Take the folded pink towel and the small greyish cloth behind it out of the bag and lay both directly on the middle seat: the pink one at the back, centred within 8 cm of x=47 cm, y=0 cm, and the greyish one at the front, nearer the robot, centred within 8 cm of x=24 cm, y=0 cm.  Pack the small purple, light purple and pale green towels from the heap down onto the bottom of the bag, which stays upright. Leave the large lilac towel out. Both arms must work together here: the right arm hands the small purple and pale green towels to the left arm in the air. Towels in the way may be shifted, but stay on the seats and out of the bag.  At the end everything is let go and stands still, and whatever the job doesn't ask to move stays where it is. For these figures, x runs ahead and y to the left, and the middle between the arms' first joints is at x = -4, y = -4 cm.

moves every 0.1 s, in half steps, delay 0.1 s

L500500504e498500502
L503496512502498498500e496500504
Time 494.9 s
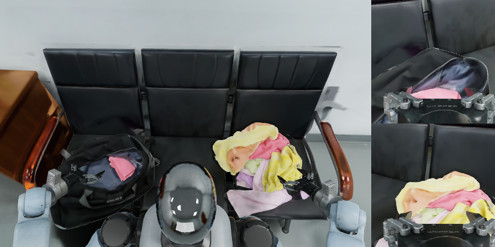C555 R613743353473558577594500533104e602716211 L391745361535559572590500456104e386709220

L508492526506496496500e493502509
L513492537508494493500e487504513
L517490547509494491500e483506519
L518488555509492489500e480506523
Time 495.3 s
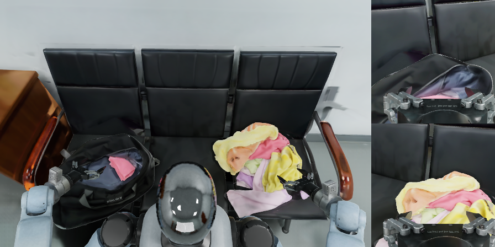C555 R613743353473558577594500533104e602716211 L392743368534554577592498461104e384709222

L518488559509488487500e476506528
L520490563509486485500e476506530
L520496563507484483500e472506534
L518502561503482482500e471504538
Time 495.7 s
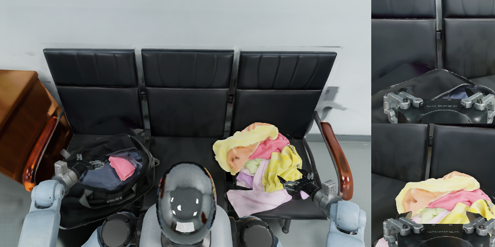C555 R613743353473558577594500533104e602716211 L394741381530546584595491471104e380710228

L518510555499480482500e471504540
L518520551495480482500e471502542
L517532543491480483500e471502544
L516544535487478483500e471500544
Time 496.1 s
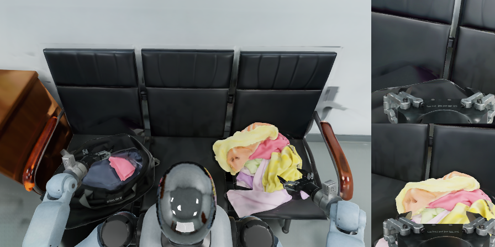C555 R613743353473558577594500533104e602716211 L396743390523545586597479485104e375711235

L518554523481478483500e473498544
L519564511477480486500e475498546
L518570501473480490500e477496544
L519576489471480492500e477494544
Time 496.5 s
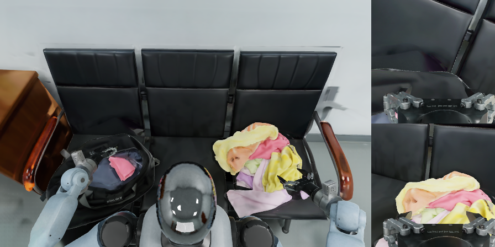C555 R613743353473558577594500533104e602716211 L398758394512557581594467509104e369710244

L522574476470484494500e481494541
L520576465468486496500e483494537
L517568461470488498500e485492537
L517562457472490500500e486492533
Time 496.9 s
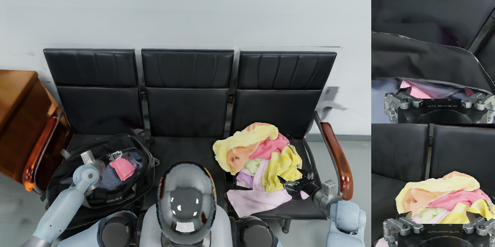C555 R613743353473558577594500533104e602716211 L401773387505574567591468528104e365709252

L515556455472492502500e488492531
L513546457476494502500e490494527
L509534463480496501500e493494521
L506524472486498503500e495496514
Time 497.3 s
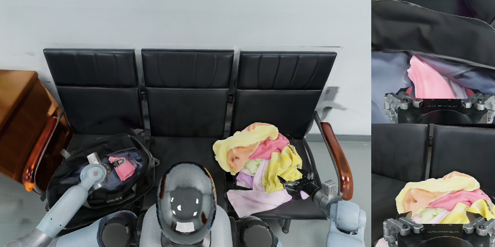C555 R613743353473558577594500533104e602716211 L402783378501585553589475538104e363708257

L505512484492500503500e497498510
L506504494e498500504
hold
hold
